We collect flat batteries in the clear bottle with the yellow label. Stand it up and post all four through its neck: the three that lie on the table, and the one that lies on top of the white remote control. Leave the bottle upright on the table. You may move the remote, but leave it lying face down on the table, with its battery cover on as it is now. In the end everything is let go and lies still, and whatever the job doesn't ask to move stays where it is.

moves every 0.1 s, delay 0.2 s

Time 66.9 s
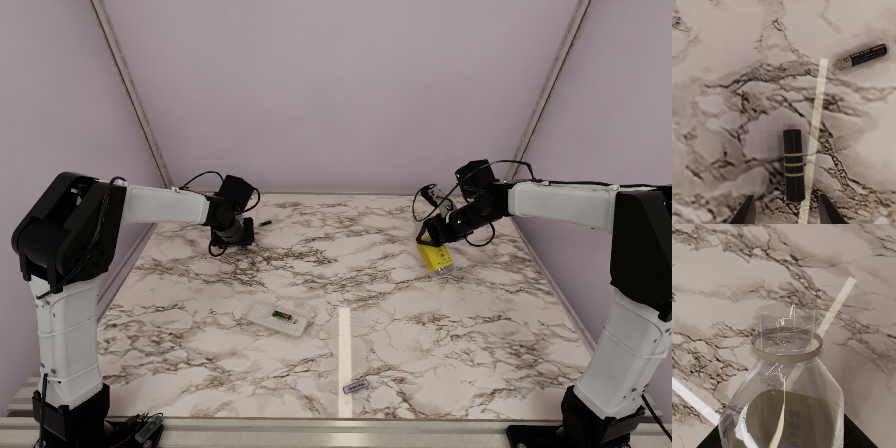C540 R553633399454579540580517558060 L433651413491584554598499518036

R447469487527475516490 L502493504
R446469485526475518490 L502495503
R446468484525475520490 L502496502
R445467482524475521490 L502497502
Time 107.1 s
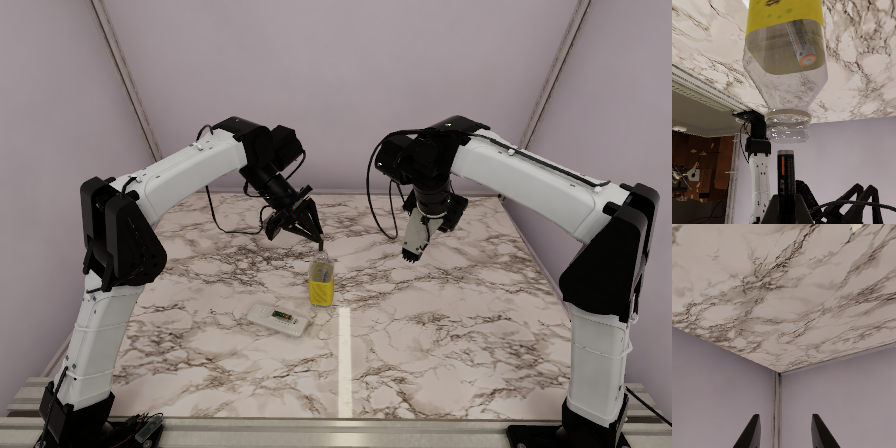C540 R552605382535584542422501563030 L492607370566569470539503592009

L499495501
L499496501
L498497501
L498499500
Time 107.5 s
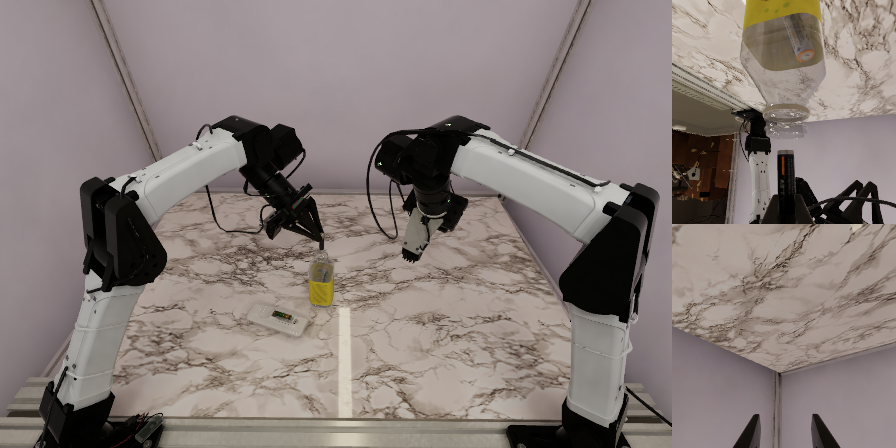C540 R552605382535584542422501563030 L492606370567569470539502592009

L498499500
L498499500
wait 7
L499501500
L498502500
L498504500
L498506499
L498507499
L498505500
L499504500
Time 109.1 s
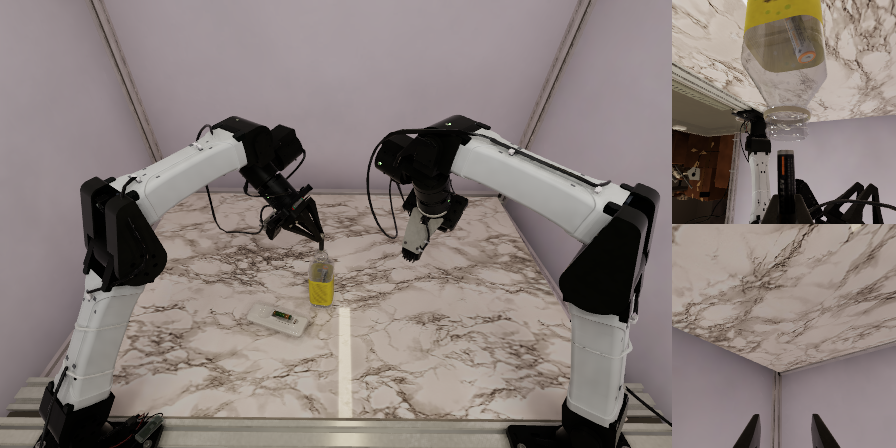C540 R552605382535584542422501563030 L492608370566569469539504592009

L499503500
L499504500
L499505501
L499506501
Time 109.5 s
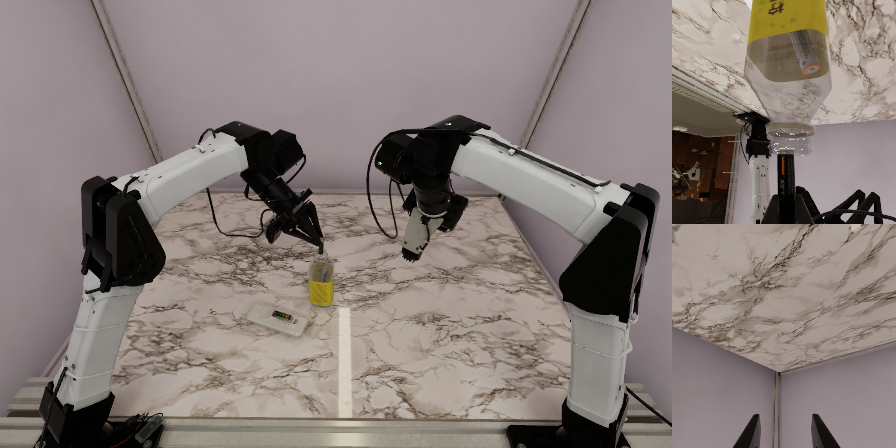C540 R552605382535584542422501563030 L492609369566569469539504592009

L499506501
L499503501
hold
L499498501
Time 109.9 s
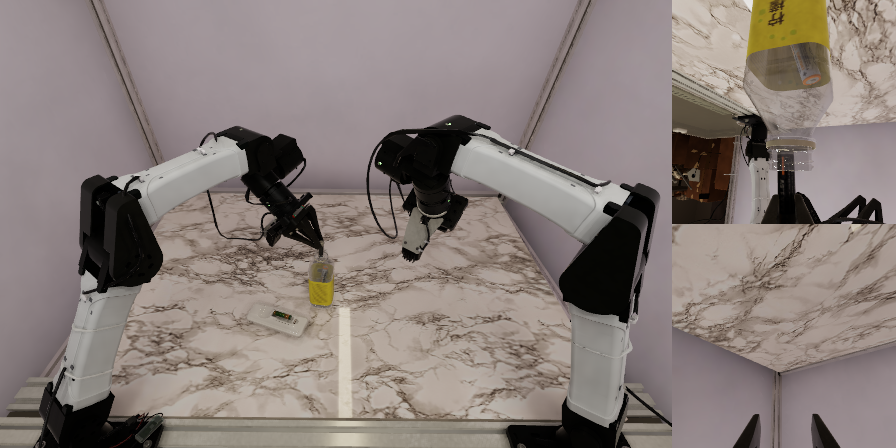C540 R552605382535584542422501563030 L492612369565569469539505592009

L499498500
L499498500
hold
hold
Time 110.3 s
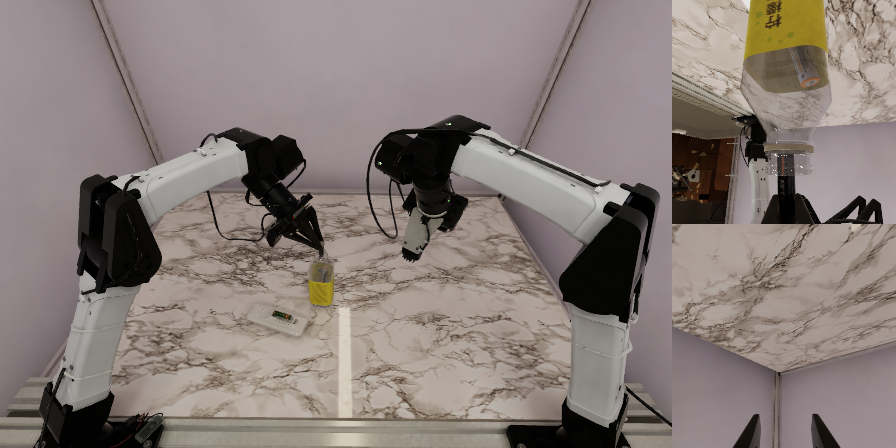C540 R552605382535584542422501563030 L492612369566569469539504592009

hold
L499502501
L499502501
hold
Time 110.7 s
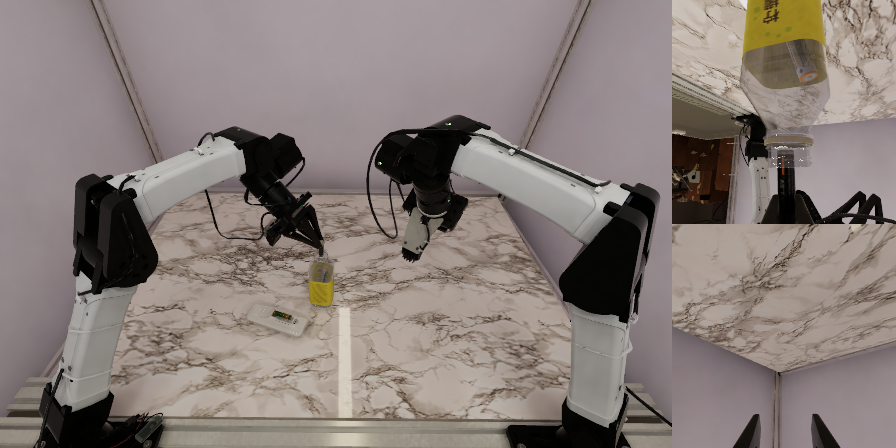C540 R552605382535584542422501563030 L492611369566569470539502592009

hold
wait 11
L500501500500500501522
L500501499500500501522
L500501500500500501519
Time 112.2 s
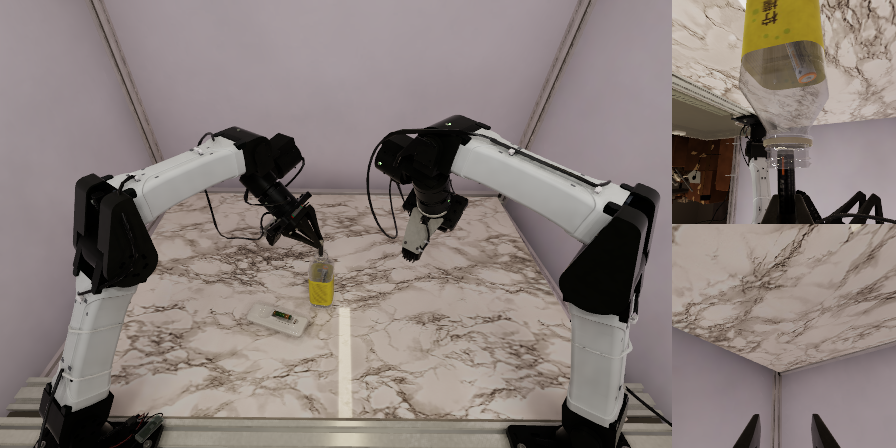C540 R552605382535584542422501563030 L492611370567569470539502592010

hold
hold
hold
L497498501501502499500
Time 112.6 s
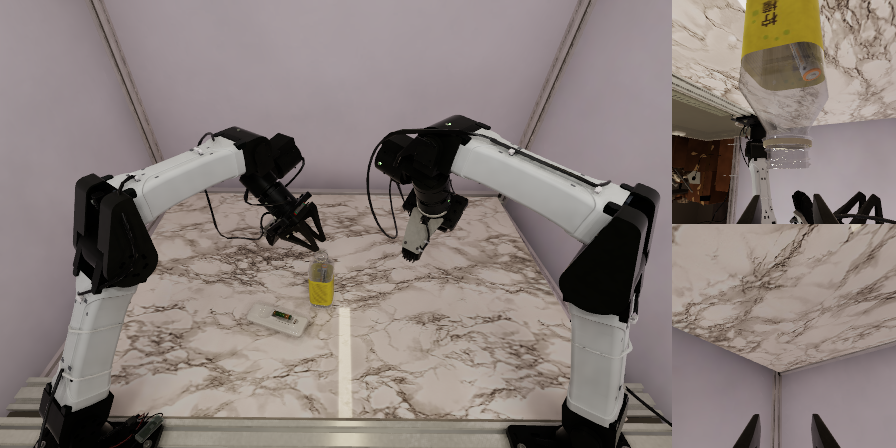C540 R552605382535584542422501563030 L492611370566569471539501592030

L494495502503503498500
L490494502508510496500
L488494503512515494500
L486496501516520493500
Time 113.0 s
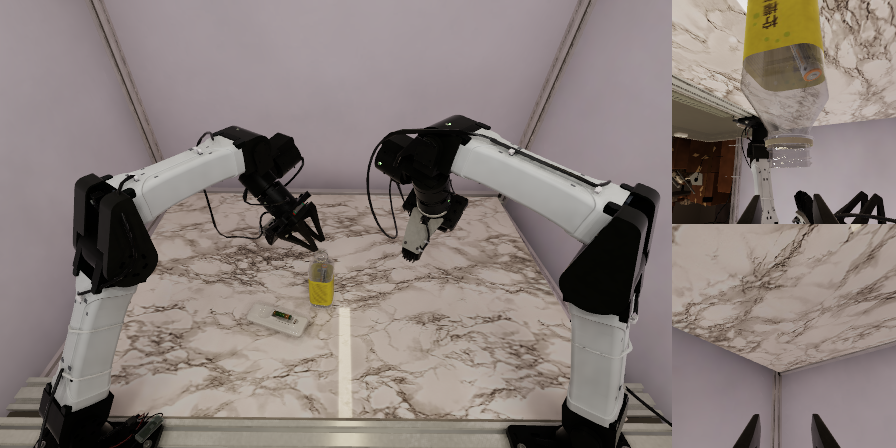C540 R552605382535584542422501563030 L490611370566569470542499591030

L486501499517522493500
L486508496517524493505
L487510496517525493505
L487512495518525493505
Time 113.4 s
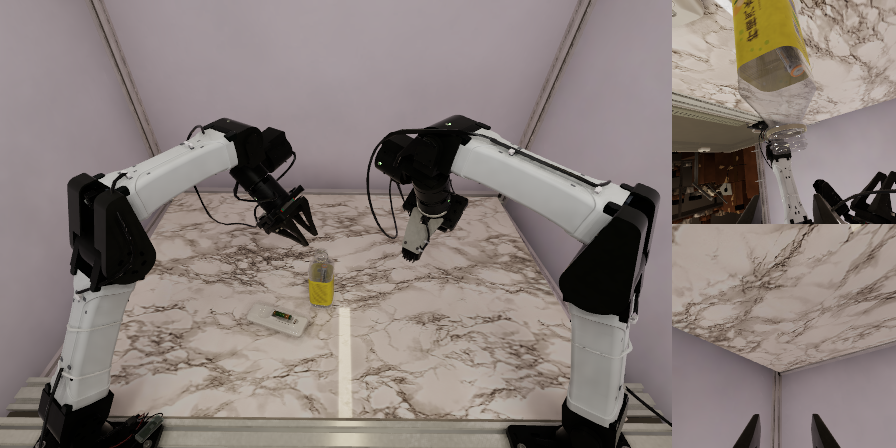C540 R552605382535584542422501563030 L486608370565570470557482580031

L487514494517525493500
L487516493517525494500
L488513493518525493500
L488512493519525493500
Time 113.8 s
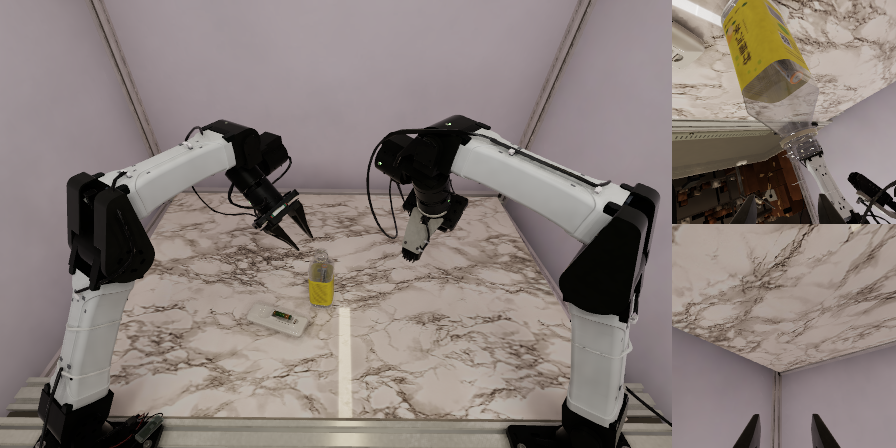C540 R552605382535584542422501563030 L483611369563571467571466561035

L488511492520525492500
L488509493520524491500
L488505493522524490500
L490502495523524489500
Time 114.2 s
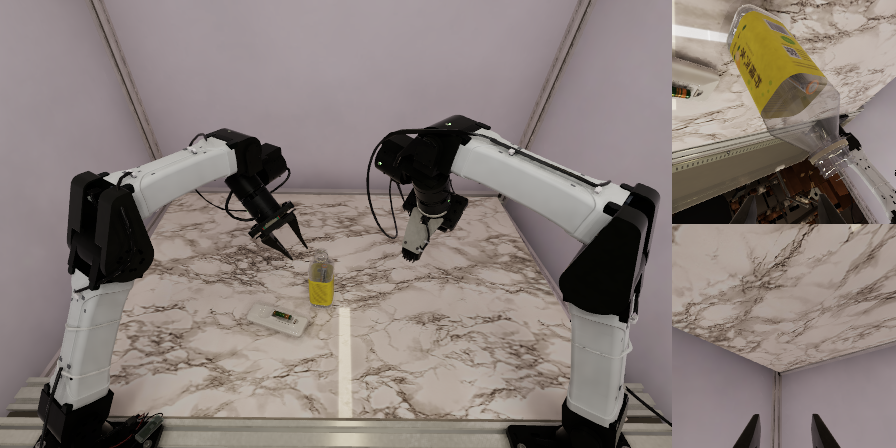C540 R552605382535584542422501563030 L480617367558572463580455539035

L491502496524525489500
L492504497524525489500
L492506497523525490500
L492508497523525490500
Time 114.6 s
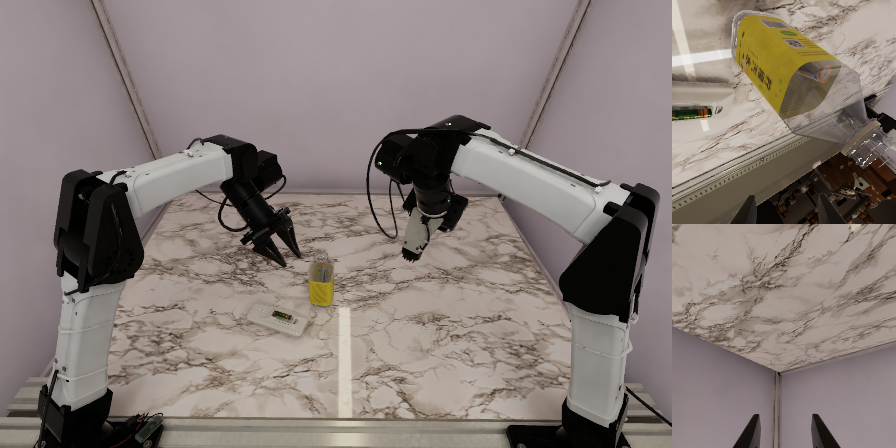C540 R552605382535584542422501563030 L477619365556574463582444511035

L493507497523525490500
L493507497523525489500
L493506497523525489500
L494506497523525489500
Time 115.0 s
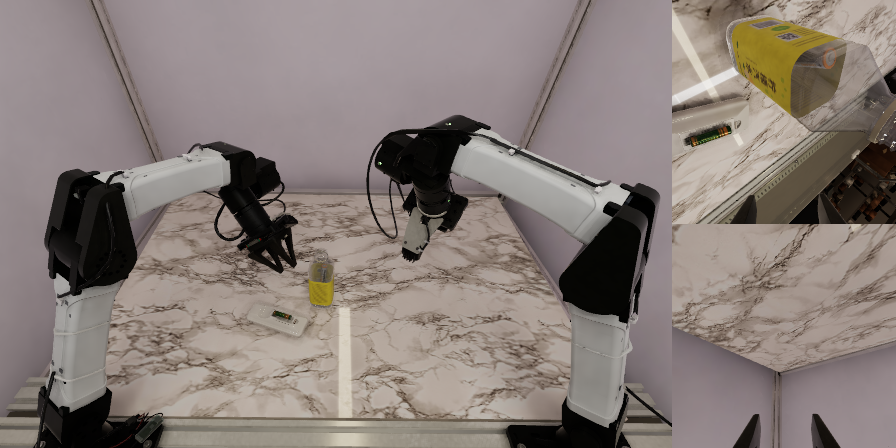C540 R552605382535584542422501563030 L474623363553576463577438483035

L494506498524525489500
L494507498524524489500
L495508498523525489500
L496508498523525489500
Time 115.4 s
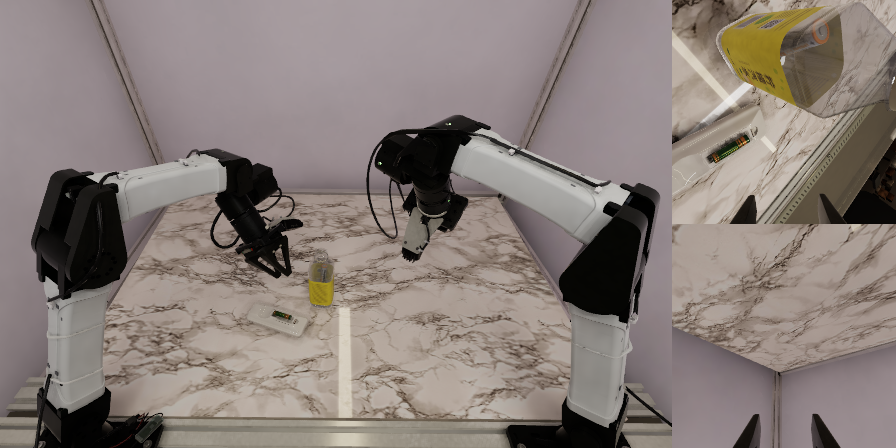C540 R552605382535584542422501563030 L472626361552578465565437456035

L497508499523525489500
L496509498523525490500
L496508498523525490500
L497508498524525489500
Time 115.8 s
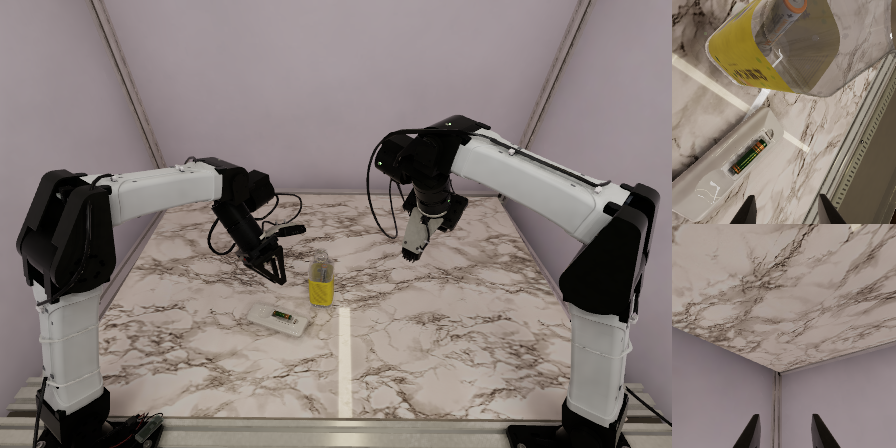C540 R552605382535584542422501563030 L470630360550580467547442434035

L498508497523525489500
L499509497523525489500
L499509498523526489500
L499510498523526490500
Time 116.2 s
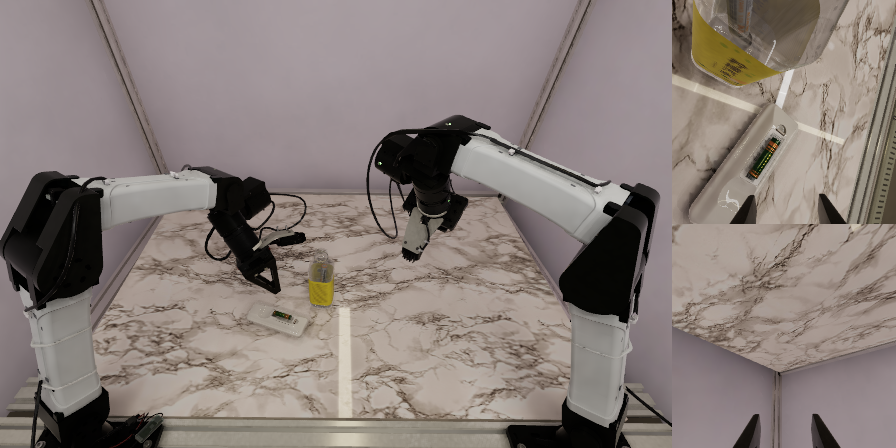C540 R552605382535584542422501563030 L468633358550581470527453416035

L499510498523526490500
L500510498523525490500
L500509499523525489500
L502505500518519491500
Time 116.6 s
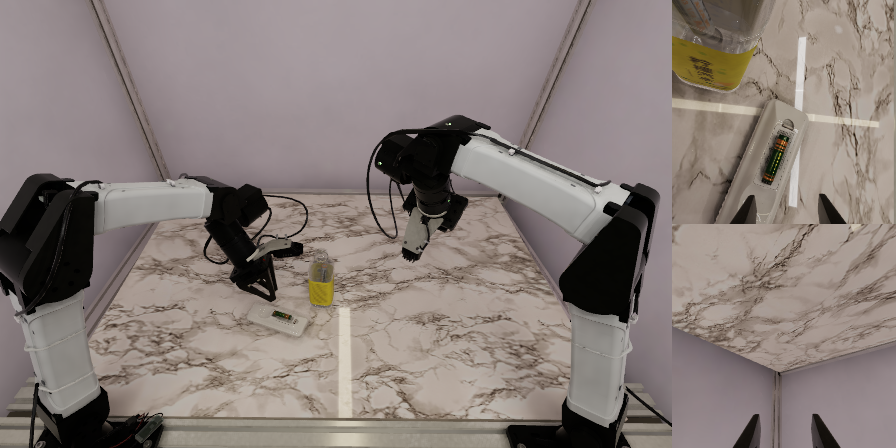C540 R552605382535584542422501563030 L467638357550582473503467406035

L503504501517518492500
L503505501516517492500
L502506499515516493500
L501506498514515493500
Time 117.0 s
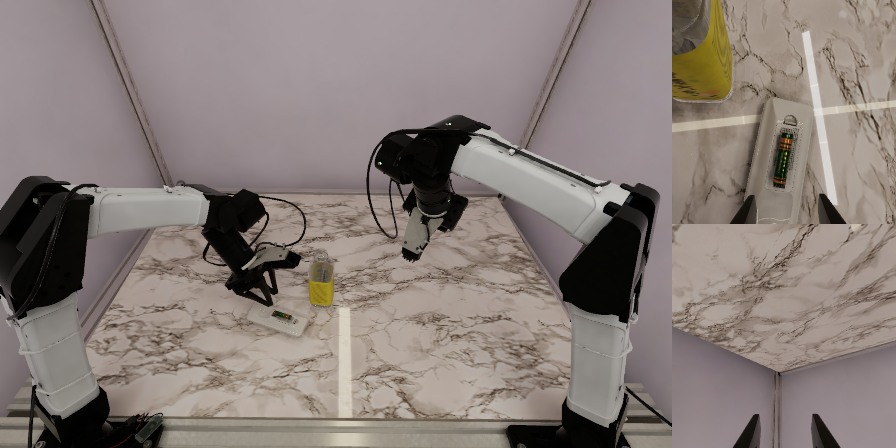C540 R552605382535584542422501563030 L466640357551583476485482403035

L502506499513513494500
L503506499512512494500
L503503500509509495500
L503501500506506496500
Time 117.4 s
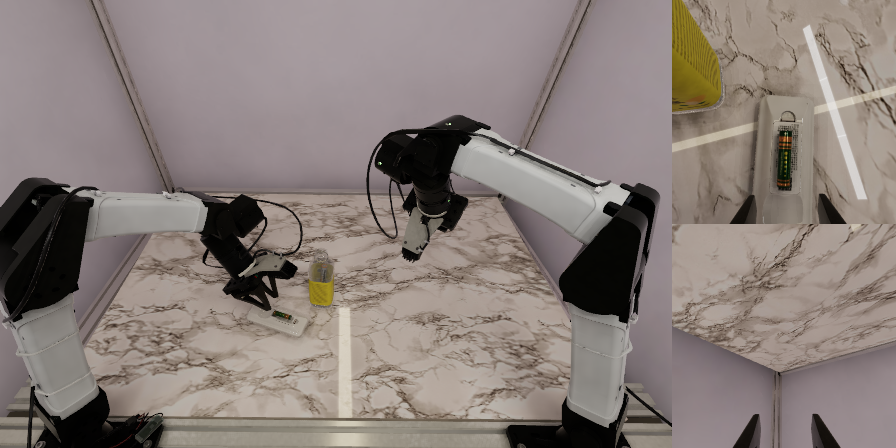C540 R552605382535584542422501563030 L466643357552583478473492404035

L503498499504504497500
L503498498503502498500
L502499498502502498500
L502499498502501498500
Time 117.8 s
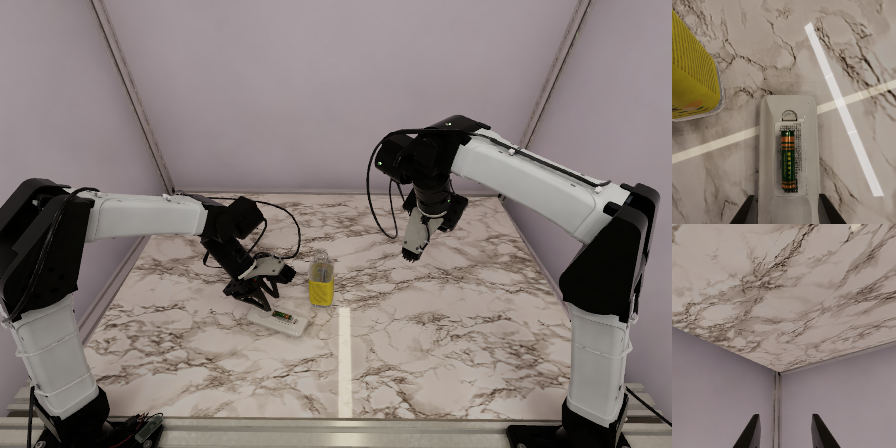C540 R552605382535584542422501563030 L466643357552583479469496405035

L502499498
L502498498
L502498498
L502499498
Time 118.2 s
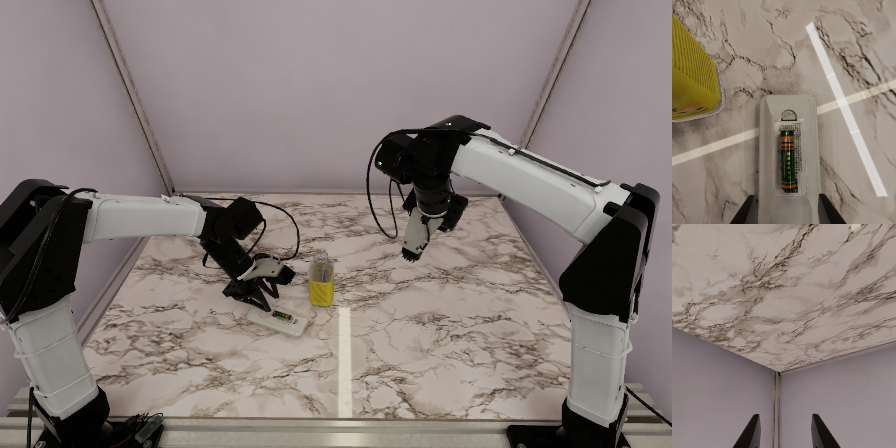C540 R552605382535584542422501563030 L466643357553583481468498405035

L502500498
L501500498
hold
hold
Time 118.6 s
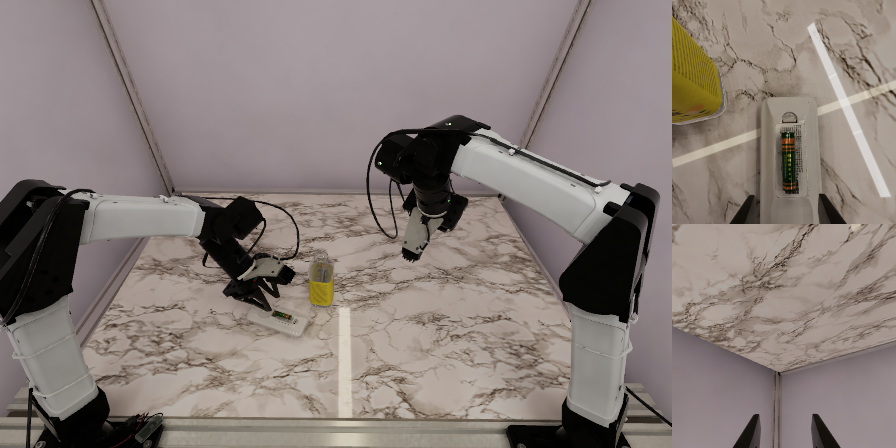C540 R552605382535584542422501563030 L466643357553583481468499405035

hold
L504505497499501500495
L508509496499501500495
L508509496
L507512497499500500494
L504514499498499500494
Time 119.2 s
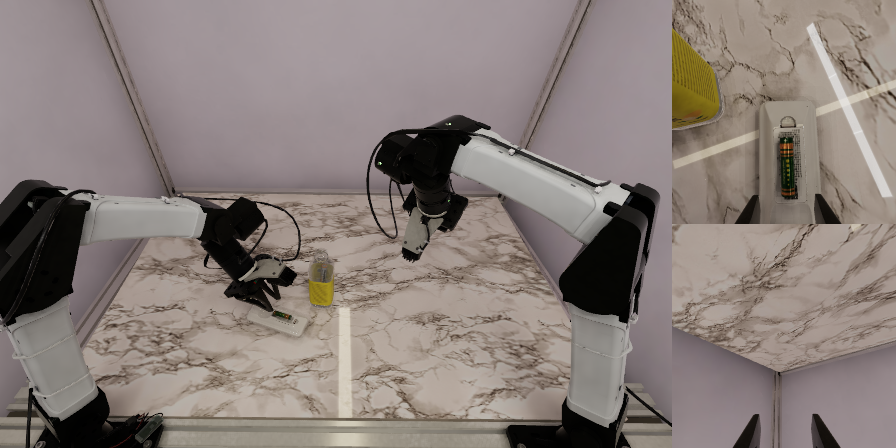C540 R552605382535584542422501563030 L468643356553582480466500406031

L502516500
L503517500497498501500
L503518500497499501500
L502519499496499502500
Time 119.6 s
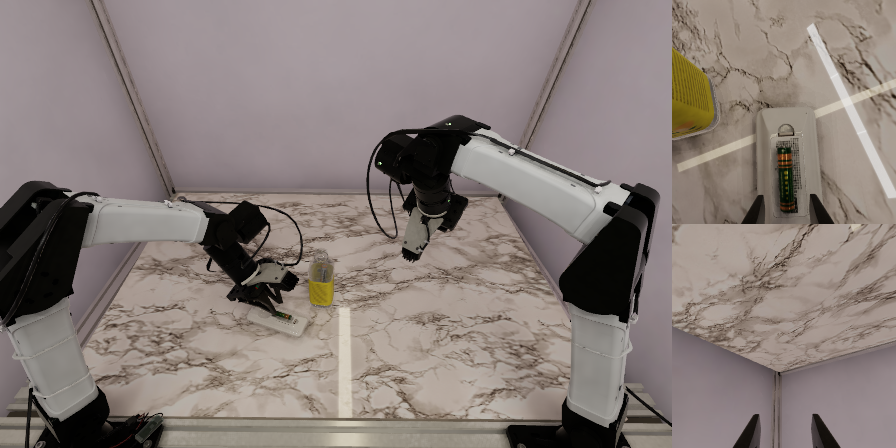C540 R552605382535584542422501563030 L469645356554582481465502406026

L501518499496499502500
L500515499496498502500
L500512499497498501500
L500511499497498501500
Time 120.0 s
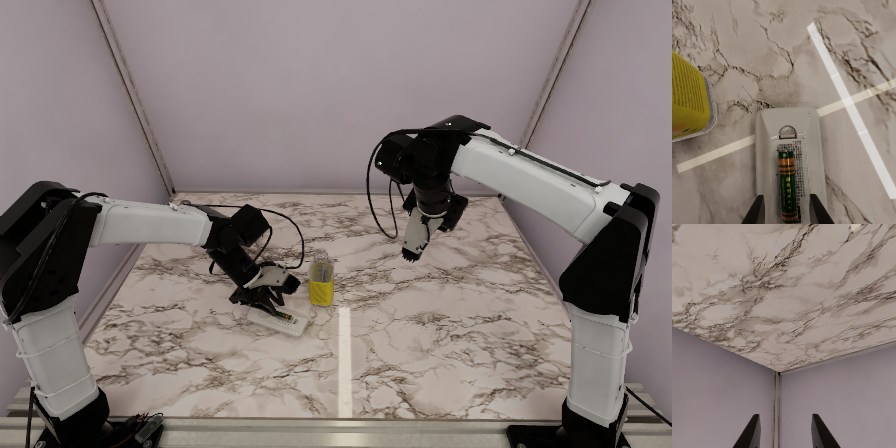C540 R552605382535584542422501563030 L469647356554582481465501407026

L500510499496498502500
L501508499496498502500
L500508499497499501500
L501504500
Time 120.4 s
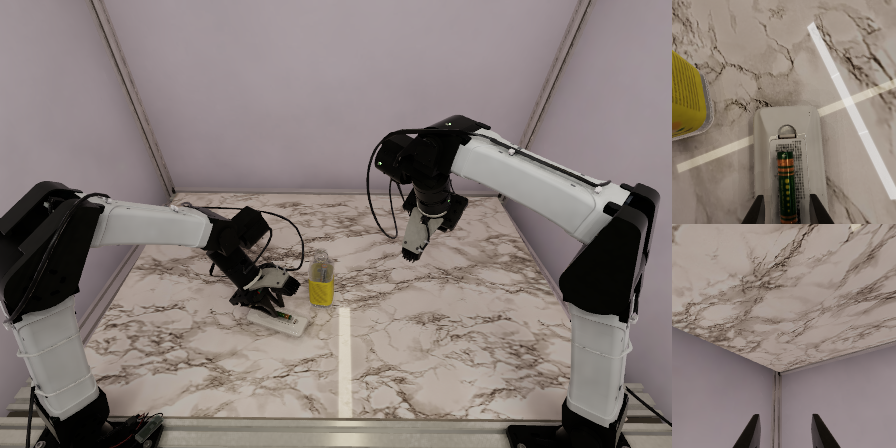C540 R552605382535584542422501563030 L469649355553582480465500406026

hold
hold
hold
L501499501500500500474
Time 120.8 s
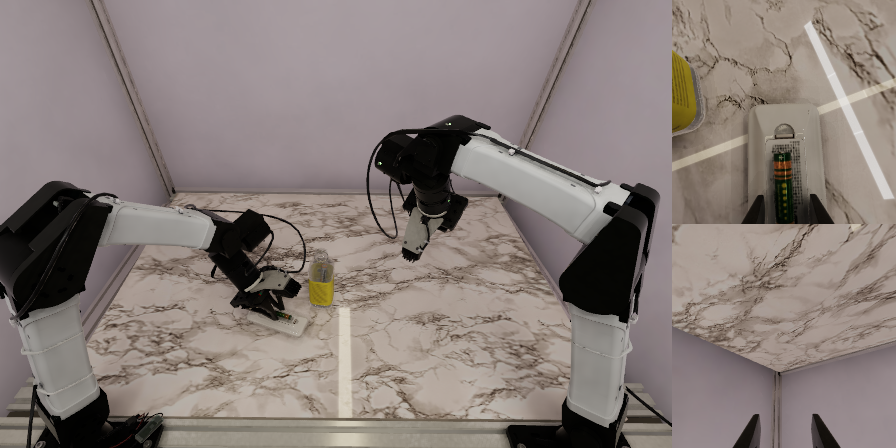C540 R552605382535584542422501563030 L469650355553583479466498406026

L501499501500500500474
L501499501500500500487
L501499501500500500492
L501499501500500500492
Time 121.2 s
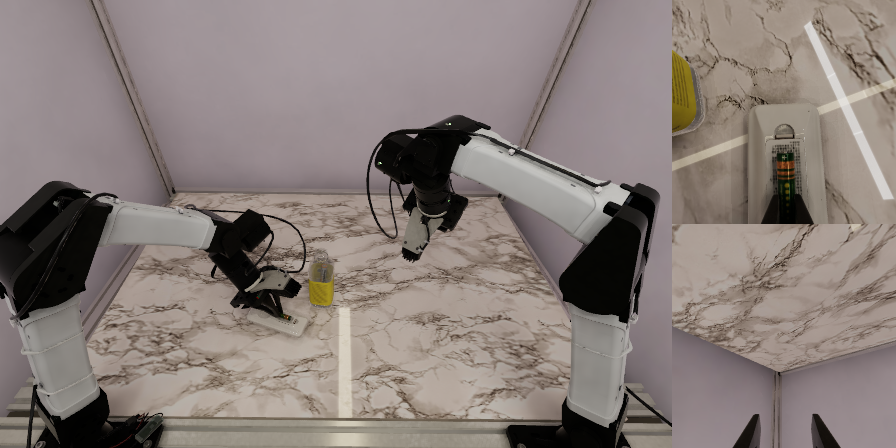C540 R552605382535584542422501563030 L469650355553582479466498406009

L500499501500500500492
L500493501
L501486501
L501479501504503504492
L501475500508505508492
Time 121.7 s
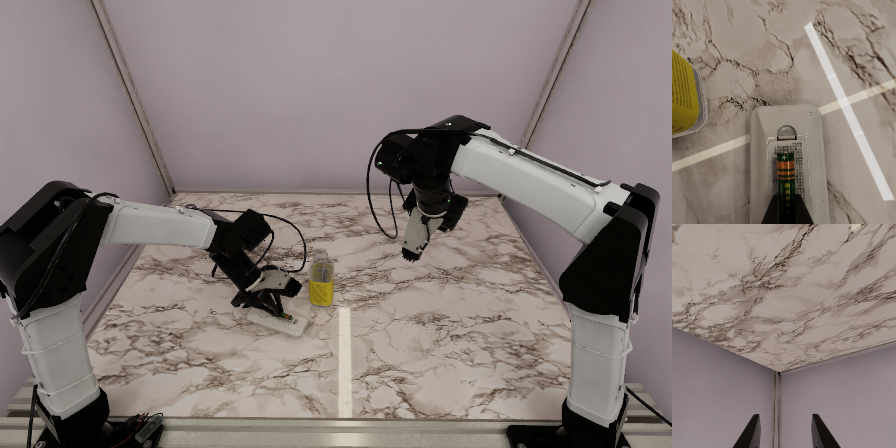C540 R552605382535584542422501563030 L470649356553582480466499406009

L501472499513508513492
L498471500518510516492
L495469503521511518492
L493468505523512519492
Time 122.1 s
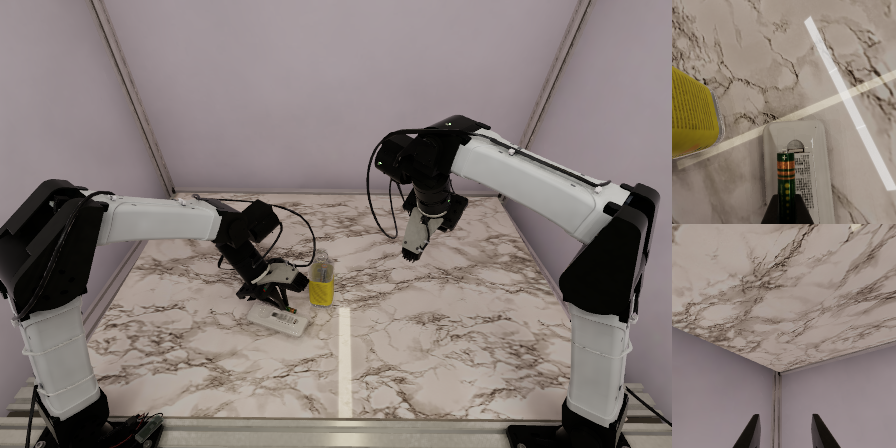C540 R552605382535584542422501563030 L473644356546587482460502408009

L492469507524512520492
L492470507524512520492
L492471508524512521492
L491471510523512521492
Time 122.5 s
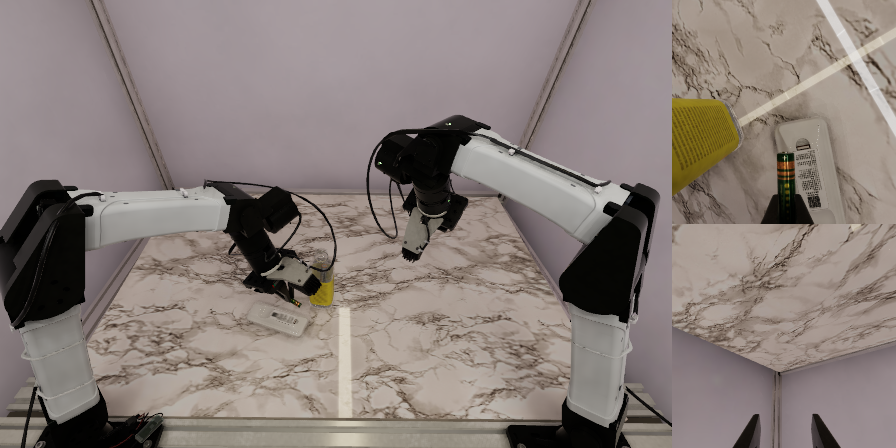C540 R552605382535584542422501563030 L476636356532595494449511415009

L492472511523512522492
L492477511523512523492
L492482511522512524492
L491482512522512524492
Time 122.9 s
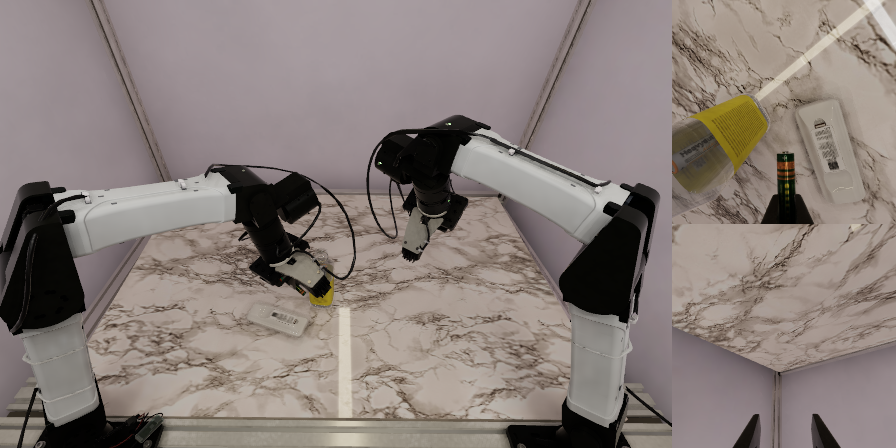C540 R552605382535584542422501563030 L480625357519598511437521425009

L492479514523512524492
L493476516523512524492
L495476516524512524492
L495476516524512524492
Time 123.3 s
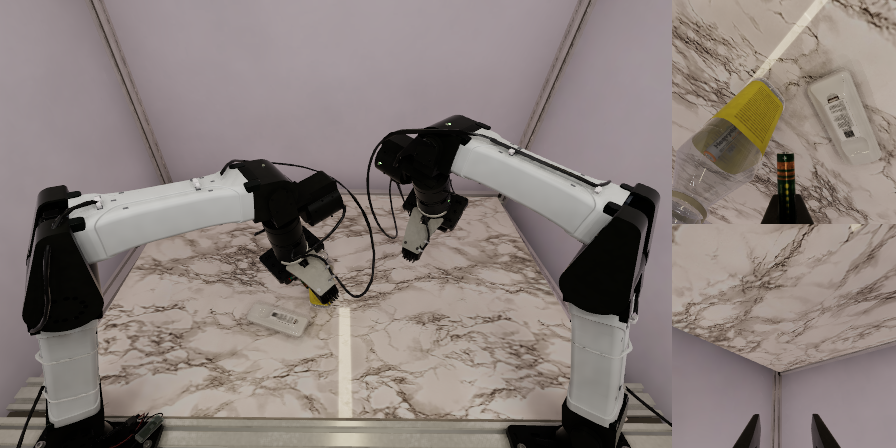C540 R552605382535584542422501563030 L483620358506596526425522437009

L495476516524512524492
L495473517524512524492
L497472519525512524492
L498472520525512525492
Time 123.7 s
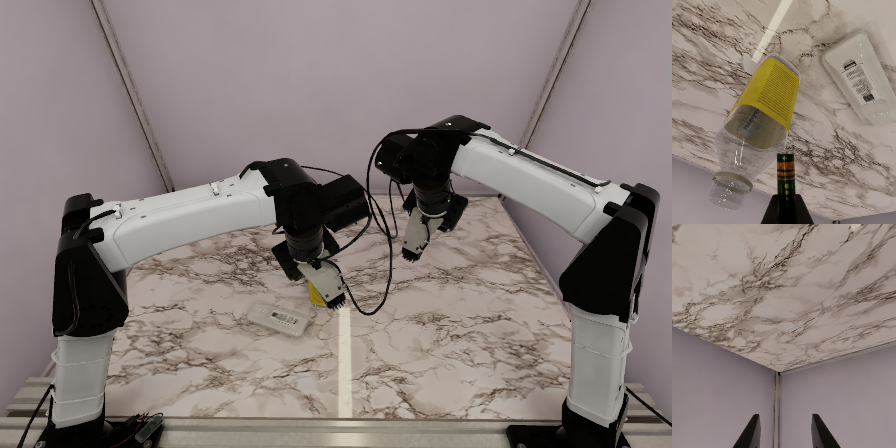C540 R552605382535584542422501563030 L487615360495590543415520450009

L499472520525512525492
L500472521526512525492
L498475521524510523492
L496478520521508520492
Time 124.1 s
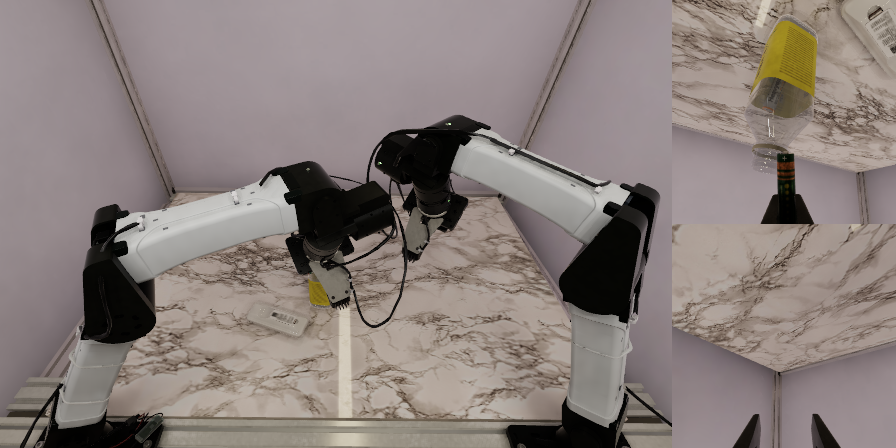C540 R552605382535584542422501563030 L491610363489579560408514464009

L496480520518506517492
L496482518517506515492
L497483516515505513492
L496487514514504512492
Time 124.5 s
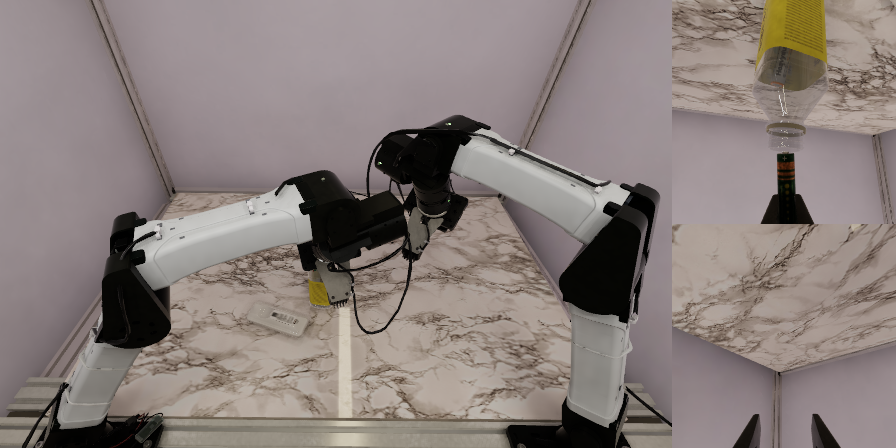C540 R552605382535584542422501563030 L492607366484570570404506472009

L496492514513504511492
L495494512511503509492
L494494510510502508492
L494487509509501505492
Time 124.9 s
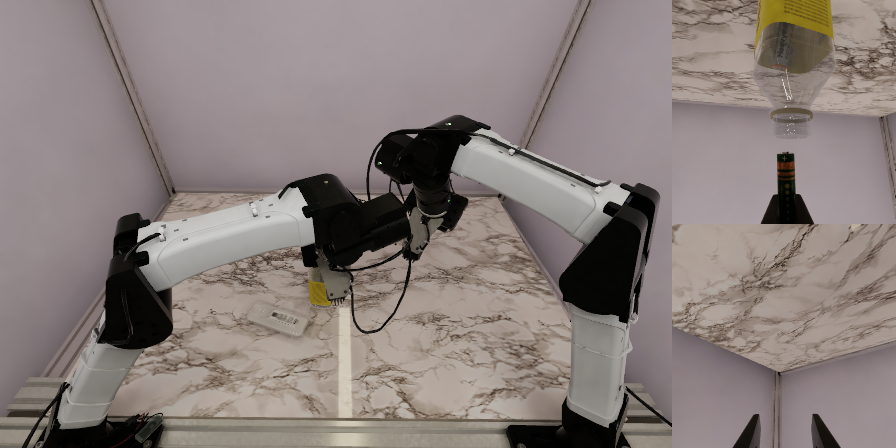C540 R552605382535584542422501563030 L493608368483565574403501476009

L493485508509500505492
L492485507508500505492
L491485507508500505492
L492486506507500504492
